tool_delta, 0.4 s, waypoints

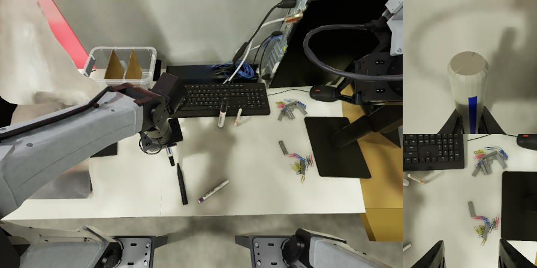R 276 257 223, -1 89 46, 100 0 2, 44. L -102 493 232, -1 98 18, 96 -4 27, 15. Camera 572, 0 88 47, 100 0 0

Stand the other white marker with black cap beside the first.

R500500500500500500501 L519575478489570530494
